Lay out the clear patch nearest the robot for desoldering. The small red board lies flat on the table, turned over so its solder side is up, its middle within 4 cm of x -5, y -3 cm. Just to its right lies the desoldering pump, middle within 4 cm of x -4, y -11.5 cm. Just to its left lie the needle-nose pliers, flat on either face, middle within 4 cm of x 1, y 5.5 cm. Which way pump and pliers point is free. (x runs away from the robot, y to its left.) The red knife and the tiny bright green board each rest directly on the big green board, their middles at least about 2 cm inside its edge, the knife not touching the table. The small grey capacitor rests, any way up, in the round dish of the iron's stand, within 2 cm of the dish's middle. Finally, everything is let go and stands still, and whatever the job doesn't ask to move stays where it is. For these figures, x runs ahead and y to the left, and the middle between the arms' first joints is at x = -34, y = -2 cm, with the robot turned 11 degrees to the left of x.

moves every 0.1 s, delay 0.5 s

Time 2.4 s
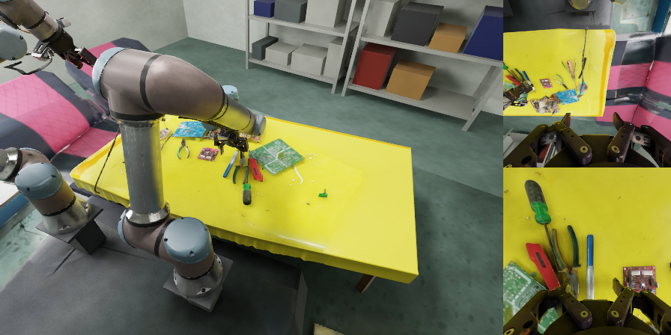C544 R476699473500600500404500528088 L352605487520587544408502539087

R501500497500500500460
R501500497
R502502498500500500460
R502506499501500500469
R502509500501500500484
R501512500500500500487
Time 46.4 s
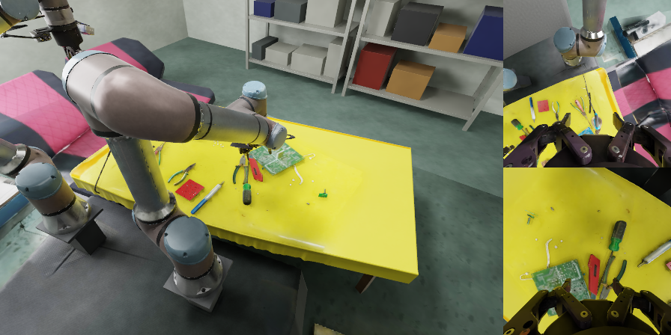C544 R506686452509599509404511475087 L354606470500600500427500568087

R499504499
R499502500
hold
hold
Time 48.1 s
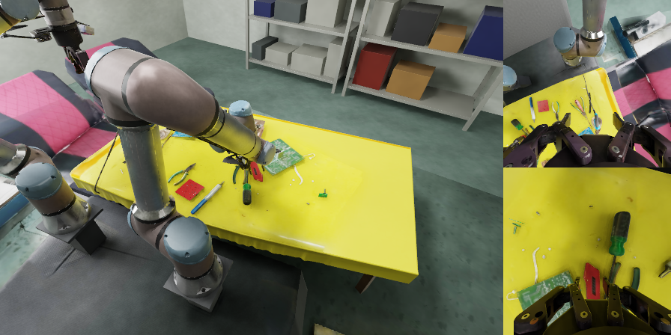C544 R504700449519598503403519483050 L354606470500600500427500568087

R502507499500500500460
R501505499500500500460
R501503499500500500460
R501502499
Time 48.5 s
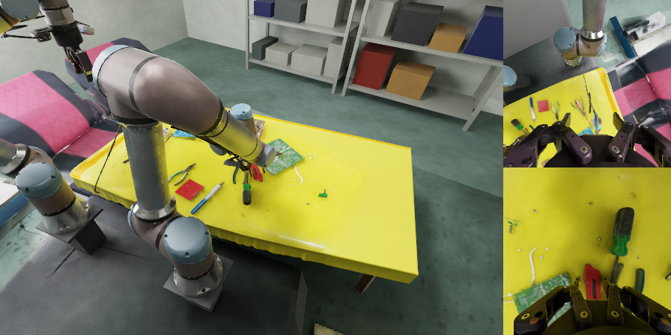C544 R505703449519598503403519483050 L354606470500600500427500568087

R501501499500500500460
R500501499500500500470
R500501499500500500471
R500501499500500500471
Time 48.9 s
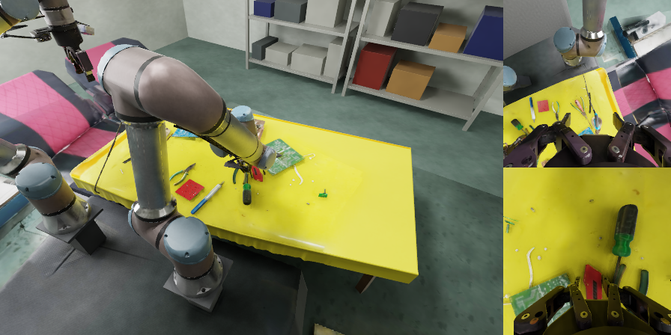C544 R505704449519598503403519483043 L354606470500600500427500568087

R497488499
R494475499
R505459513501504498490
R517445529503508495472
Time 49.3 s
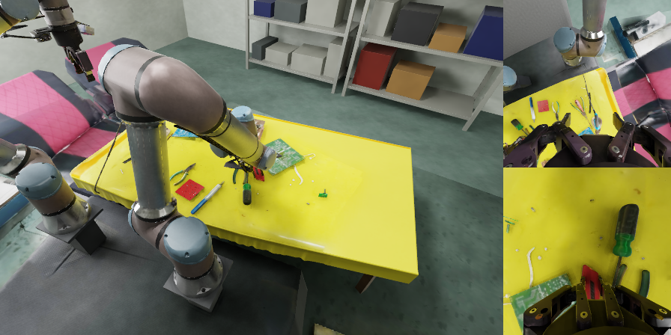C544 R506704449520598504403520483029 L354606470500600500427500568087

R518453529503507495473
R515465523503506496473
R509478514502503498490
R505488508
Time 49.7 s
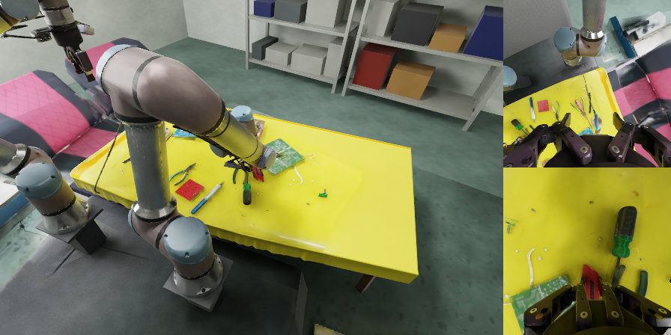C544 R505700450520598503403520484027 L354606470500600500427500568087

R502493504
R501495503
R500496502
R500497502
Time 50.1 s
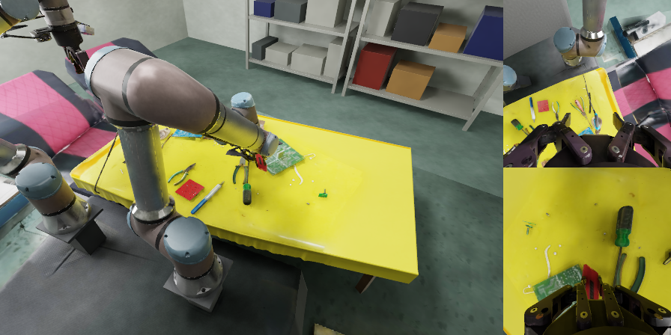C544 R509692455523597504403523489027 L354606470500600500427500568087

R500497501
R500497501
R500497501
R500497501
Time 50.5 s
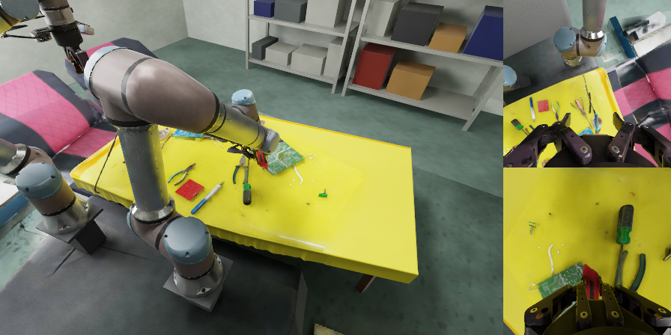C544 R510690456523597505403523490027 L354606470500600500427500568087

R500497501
R500497501
R500498501
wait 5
R511506514500502499490
R531519538501504497490
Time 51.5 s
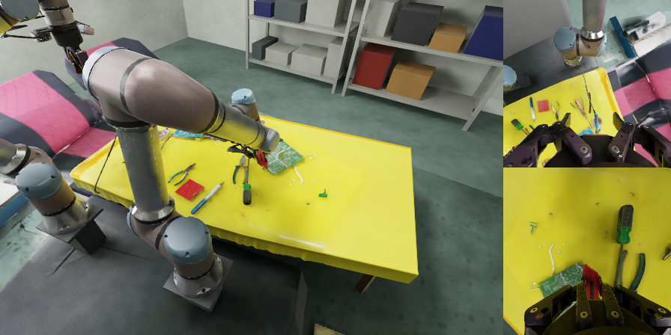C544 R510690456523597505403524490027 L354606470500600500427500568087

R542528549502505496490
R537526543502504497490
R527520531501503498490
R515513517
R508507508
R504504503
R502502501
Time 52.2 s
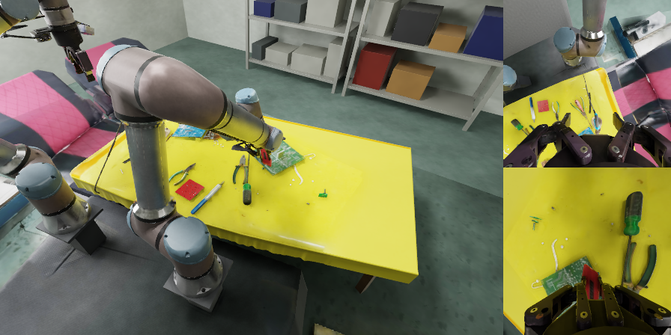C544 R517694465526596505404526493027 L354606470500600500427500568087

R501502500
R501501500
hold
hold
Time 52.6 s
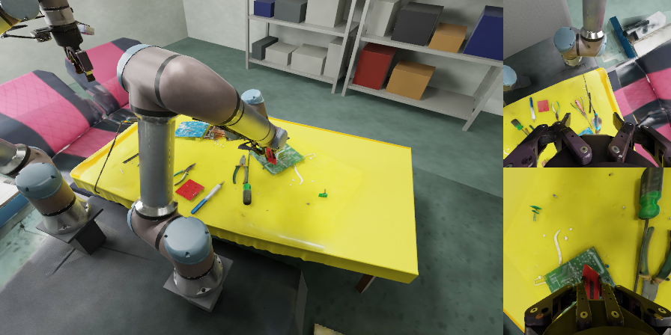C544 R520696469526596505404527494027 L354606470500600500427500568087

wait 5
R500503500
R500505500
R500508500
R500509500
R500508499500500500527
R500506499500500500527
R500503499500500500527
R500502499500500500527
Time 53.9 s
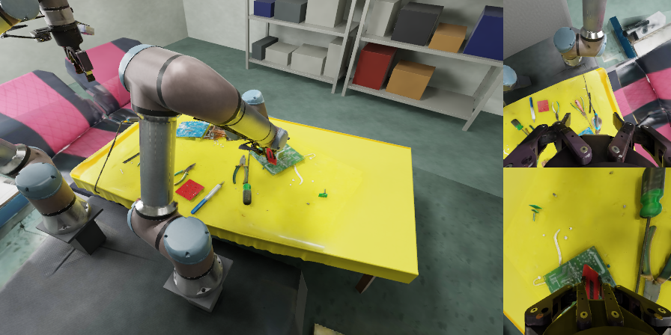C544 R520697469526596505404527494027 L354606470500600500427500568087

R499488499500500500527
R499475499500500500513
R512459487500506506500
R525445476500512511500
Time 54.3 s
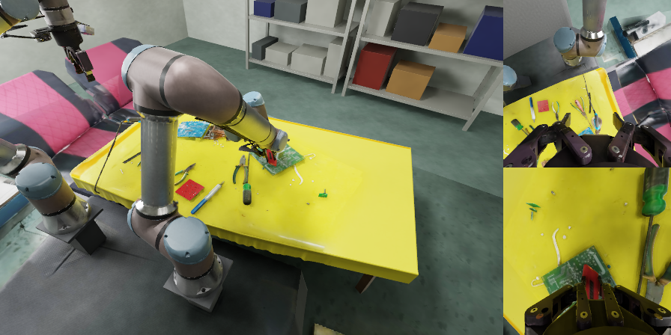C544 R520699469526596505404527495034 L354606470500600500427500568087

R524454477500511511500
R519466481500509509500
R511479488500505505500
R505489494500503503500
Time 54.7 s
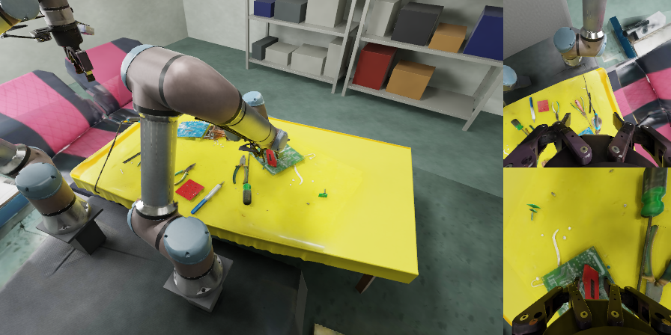C544 R521695468525597504403525496054 L354606470500600500427500568087

R502494498
R501496499
R500497500
R500497500
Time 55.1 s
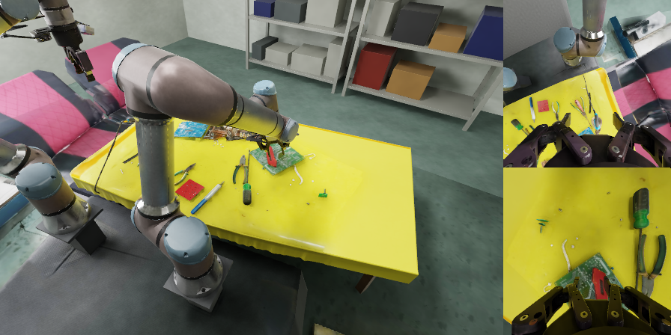C544 R526686463518598502402518503054 L354606470500600500427500568087

R500498500
R500498501
hold
hold
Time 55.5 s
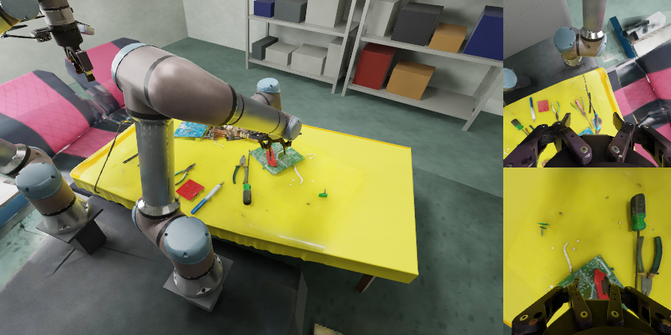C544 R526685462517599502401517504054 L354606470500600500427500568087

hold
R507501496
R526505483500502502500
R552512464499505505500
R578520442498508508500
R596527419498510511500
R580523431498508509500
R582524420499509510500
R577524415500509510500
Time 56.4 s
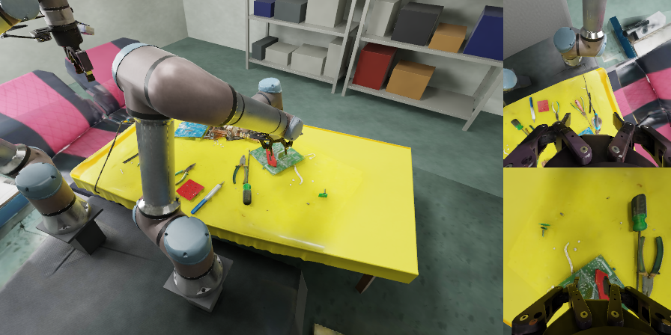C544 R530685461516599502401516505054 L354606470500600500427500568087

R572523414501509509500
R558519426502508508500
R539514447501505505500
R523509467501503503500
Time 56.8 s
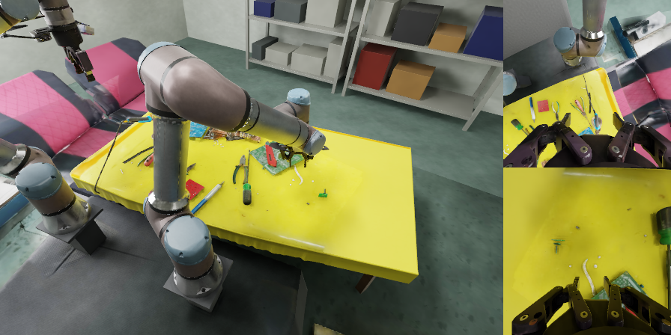C544 R551690444509600499401509513054 L354606470500600500427500568087

R512505482
R505503491
R502502496
R501502498
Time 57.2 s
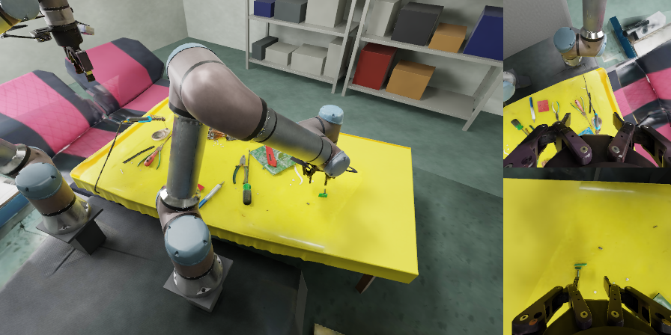C544 R567695425501600500402501520054 L354606470500600500427500568087

R500502499
hold
hold
hold
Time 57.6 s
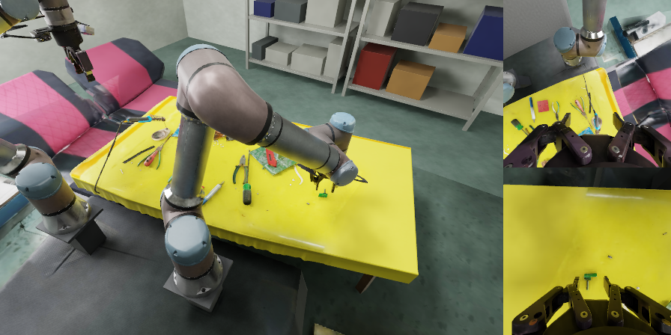C544 R570696421500600500402500521054 L354606470500600500427500568087

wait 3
R500503500
R501506500500501500500
R501509500
R501512500
R501513500
R500513500
R500513500
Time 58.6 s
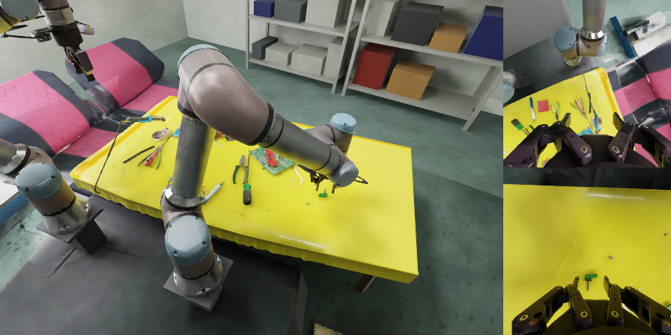C544 R570697421500600500402500521054 L354606470500600500427500568087

R500513500
R500511500
R500509500
R500506500500501500460
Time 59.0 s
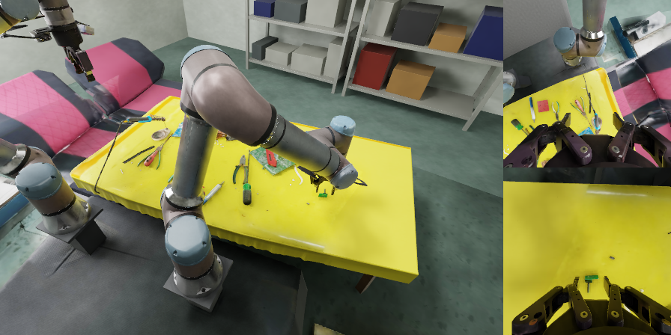C544 R570700421500600500402500521054 L354606470500600500427500568087

R500504499500501500460
R500502499500500500460
hold
R500500500500500500460
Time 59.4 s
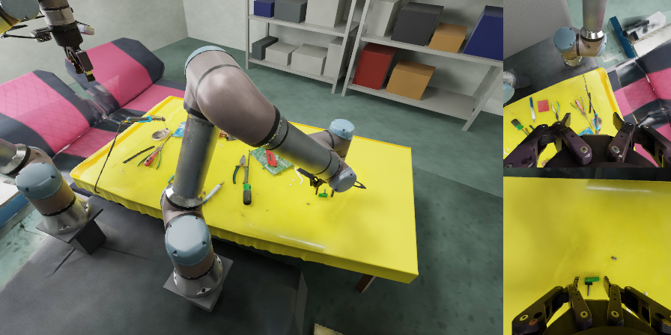C544 R570703421500600500402500521054 L354606470500600500427500568087

R500500500500500500467
R500500500500500501467
R500500500500500501467
R500487500
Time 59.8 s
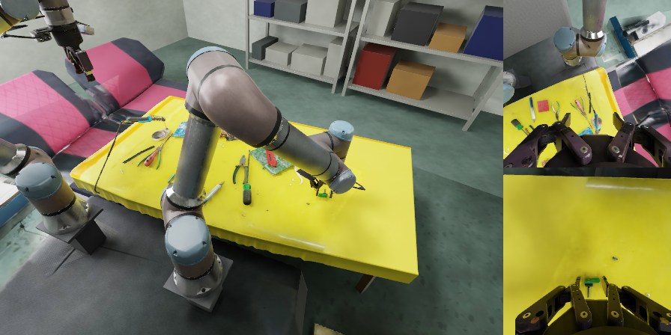C544 R570704421500600500402500522033 L354606470500600500427500568087

R500474500
R492458516500492500490
R485444532500484499490
R485453531500484499490
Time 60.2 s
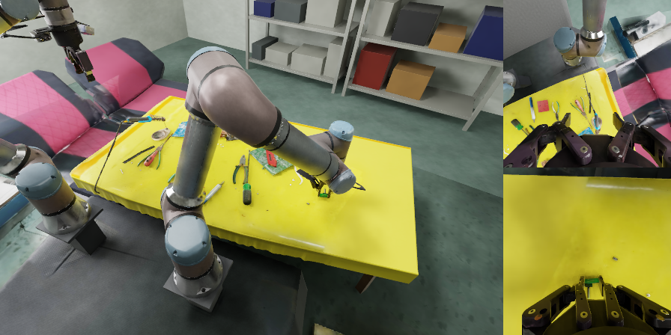C544 R570704421500600500402500522033 L354606470500600500427500568087

R487466525500487499490
R492479515500492499490
R496488508500496499490
R498493505
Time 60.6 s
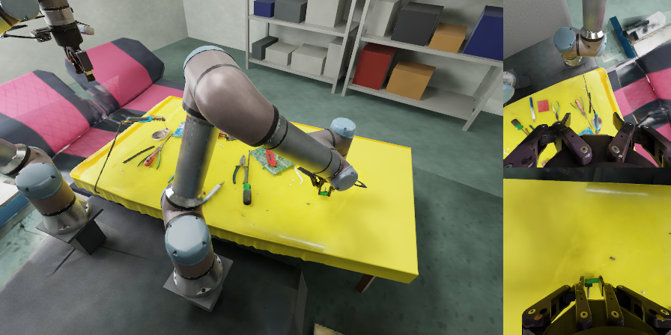C544 R569698422499600500402499519033 L354606470500600500427500568087

R500495503
R500496502
R501496501
R501497501
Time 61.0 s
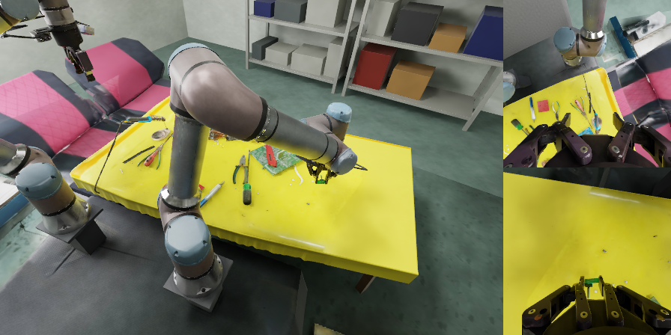C544 R566690428499600500400499509033 L354606470500600500427500568087

R501497501
R500497501
R500497501
R500497501
R500497501
R500497501
R501497501
R501498501
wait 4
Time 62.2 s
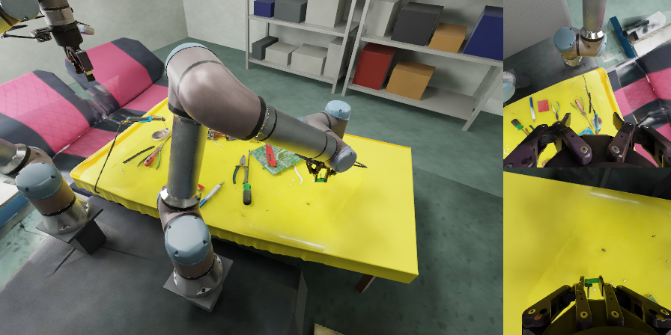C544 R566689429500600500400500508033 L354606470500600500427500568087

hold
R495502515500499501490
R481507552500496501490
R458515599500493501490
R460515592500493501490
R438520620500491500490
R450516591500493500490
R435519601500492500490
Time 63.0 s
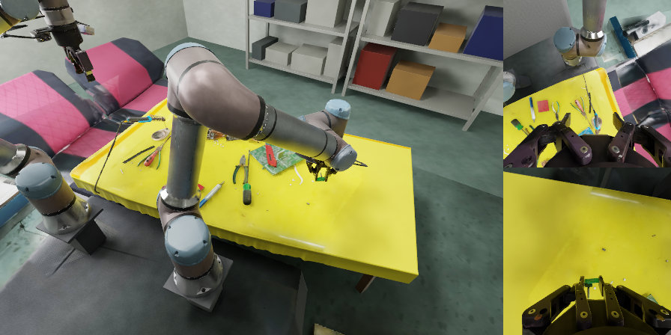C544 R565689433500600500400500507033 L354606470500600500427500568087

R438518588500493500490
R451515566500495500490
R466511543500497500490
R481507524
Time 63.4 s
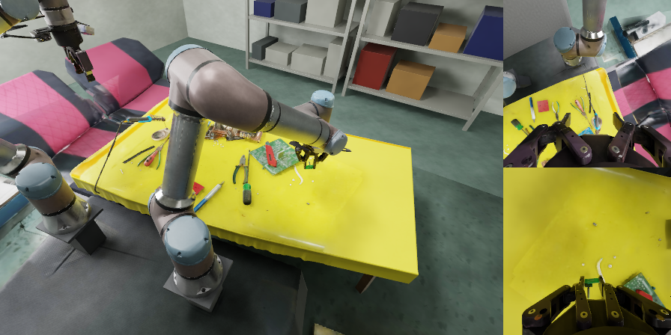C544 R555692456500600500400500501033 L354606470500600500427500568087

R491504512
R496503505
R498502502
R499502501
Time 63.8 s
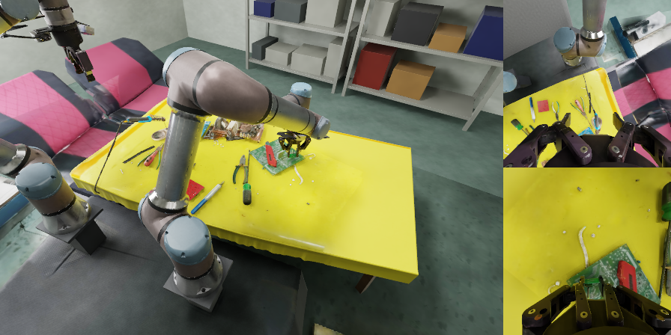C544 R541696475500600500400500496033 L354606470500600500427500568087

hold
hold
hold
R500504500
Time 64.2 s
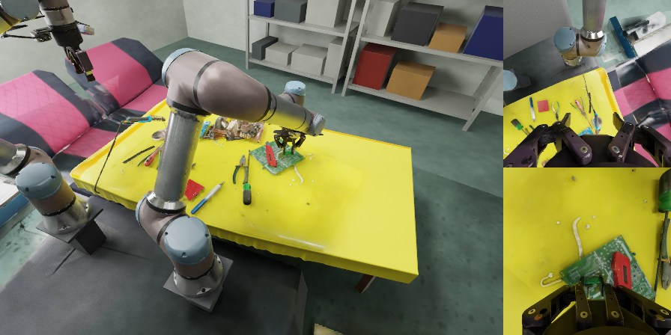C544 R539697477500600500400500495033 L354606470500600500427500568087

R500506500
R500508500
R499510500
R499509499500500500517
R499507498500500501517
R499505498500500501517
R499503499500500501517
R499489499500500500518
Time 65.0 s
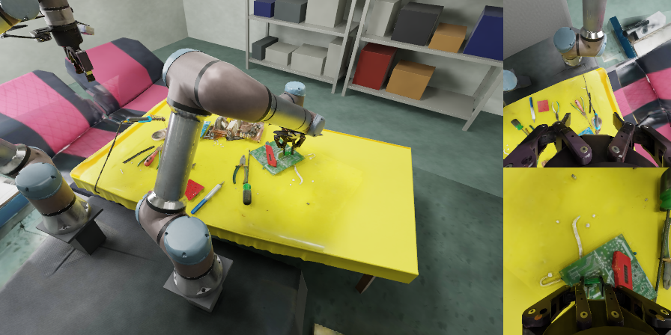C544 R539698478500600500400500495033 L354606470500600500427500568087

R500476499
R504460481500508500486
R509445465500516500486
R508454466500516500486
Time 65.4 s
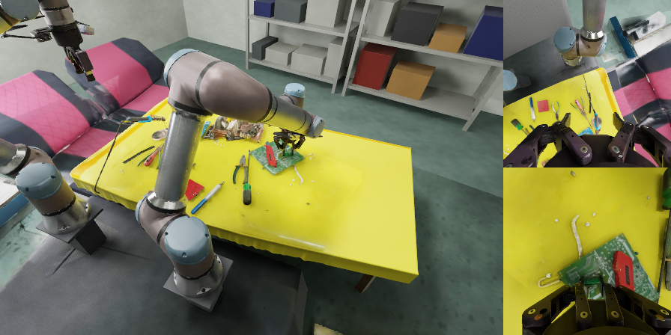C544 R539699478500600500400500495045 L354606470500600500427500568087

R506468471500513500490
R503481482500508500491
R501491490500504500500
R501495494
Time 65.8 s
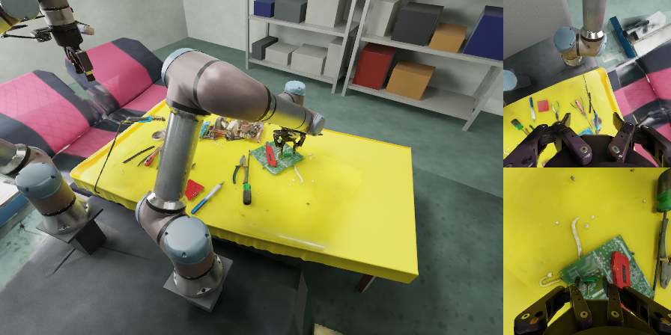C544 R540693476500600500400500498050 L354606470500600500427500568087

R500498496
R500499497
R500499498
hold
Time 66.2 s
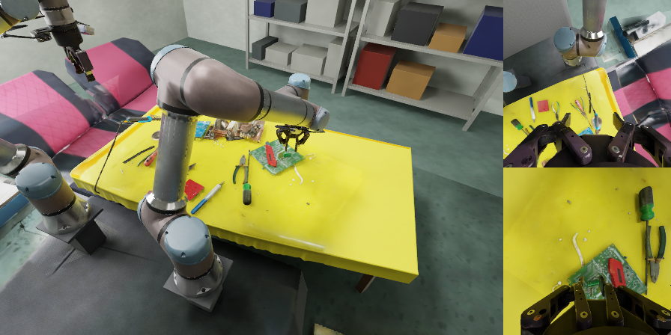C544 R541686470500600500400500508036 L354606470500600500427500568087

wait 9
R507504488500502500500
R522514455500507500500
R537527411500513500500
R545540368500520500500
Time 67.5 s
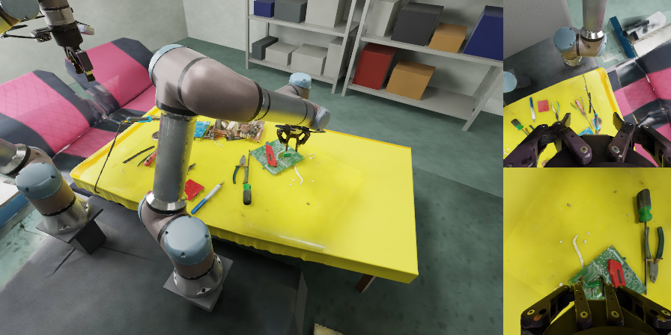C544 R542685468500600500400500510036 L354606470500600500427500568087

R537534385500517500500
R528538370500520500500
R515537374500519500500
R508529402500515500500
R502523420500512500500
R499515450500508500500
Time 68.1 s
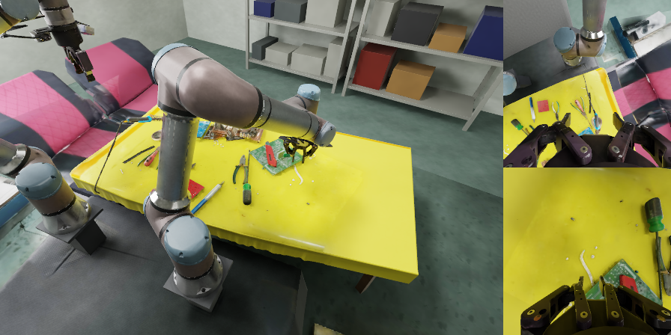C544 R551693443500600500403499523036 L354606470500600500427500568087

R499509470500504500500
R500505485
R500502493
R500501497
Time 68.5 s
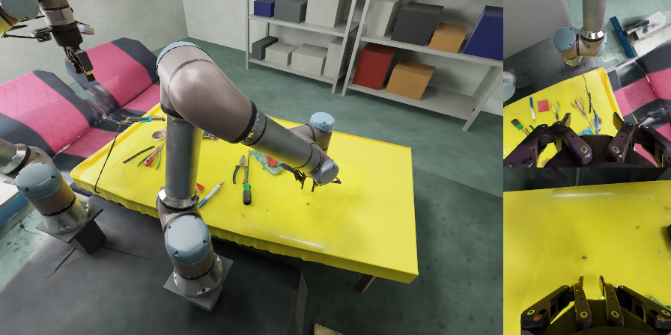C544 R554700420499600500406499535036 L354606470500600500427500568087

hold
hold
hold
hold
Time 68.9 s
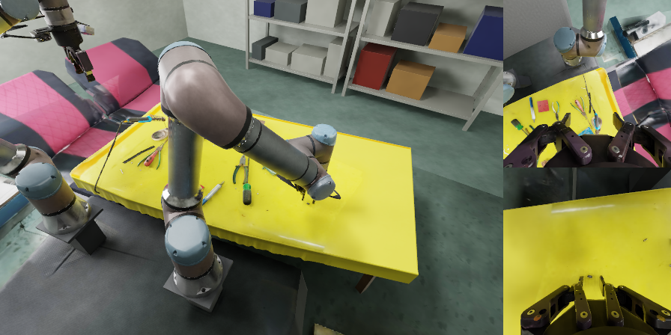C544 R554702413499600500408499538036 L354606470500600500427500568087

R502502500500505499500
R502504500500509499500
R503506500500513500500
R502508500500516500500
R502509499500513500500
R501509500500509500500
R500508500500505500500
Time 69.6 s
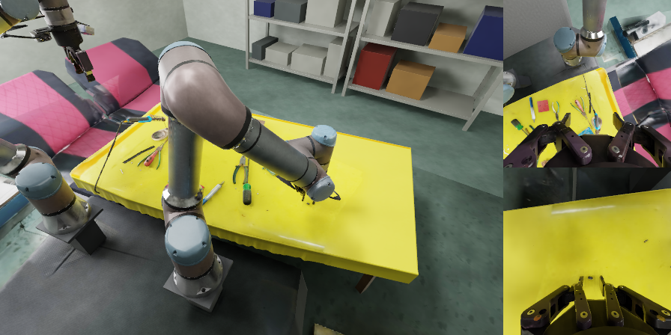C544 R554702412500600500409500541036 L354606470500600500427500568087

R500507500
R500506500
R500504500
R499503500500501501464
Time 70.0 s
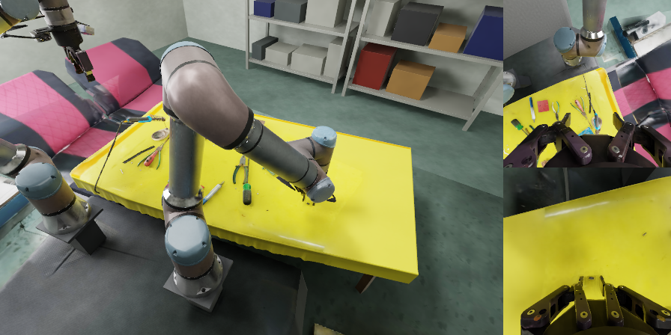C544 R555703412500600500413500550036 L354606470500600500427500568087

R499502500500501501464
R499502500500500501464
hold
R500502500500500500471
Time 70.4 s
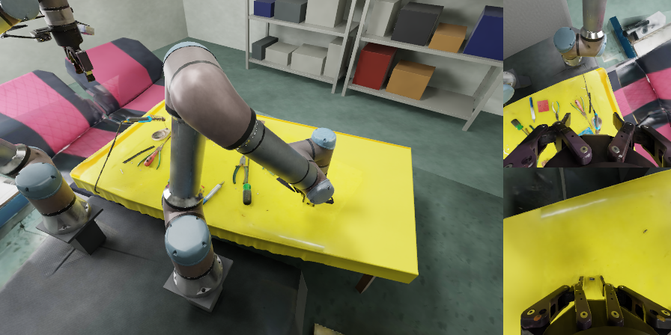C544 R555705412500600500414500551036 L354606470500600500427500568087

R500501500500500500486
R500501500500500500490
R500501500500500500490
R500501500500500500490
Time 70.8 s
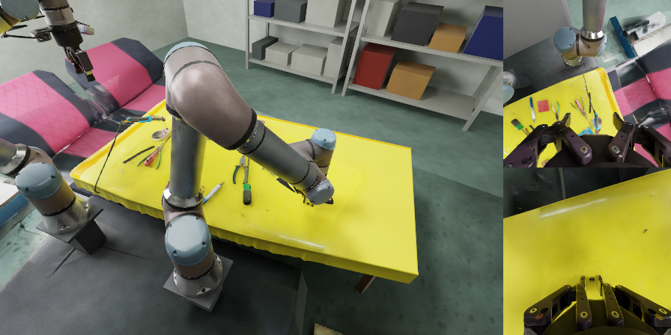C544 R555705412500600500414500552014 L354606470500600500427500568087

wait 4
R499488500
R499475500
R484459510505494501490
R471446520510488500490
R457439529515483500490
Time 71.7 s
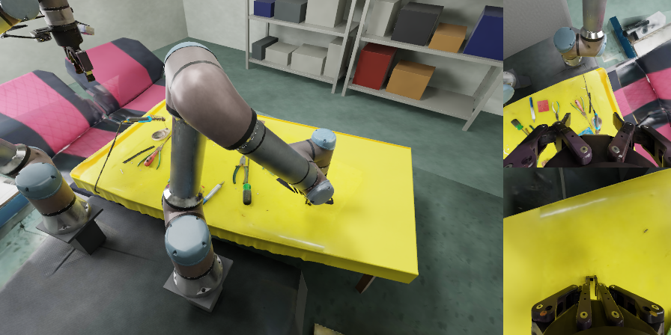C544 R555705412500600501414500552010 L354606470500600500427500568087

R446435535519479500490
R455450528515483500490
R453449530516482500490
R451448531517481500490
R445443535519479500490
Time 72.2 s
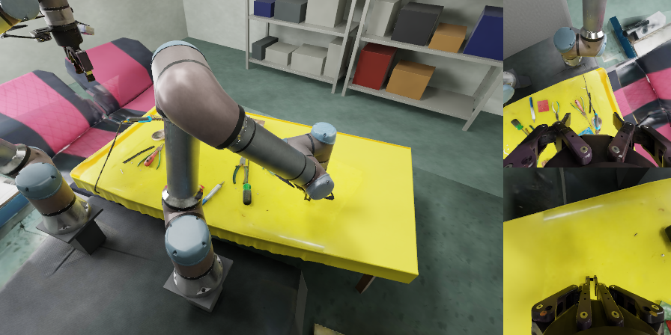C544 R551695415500600505412497547010 L354606470500600500427500568087

R441438538520477500490
R453451530516482500490
R451449530516481500490
R450448531517480500490
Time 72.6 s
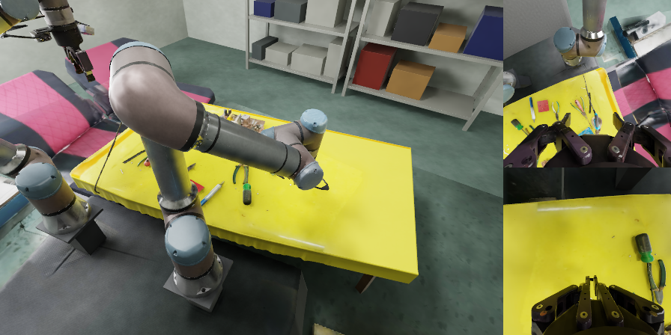C544 R538680423497598521405491530010 L354606470500600500427500568087

R445442534519478500490
R441436537521477500490
R454449529516482500490
R467464520511487500490
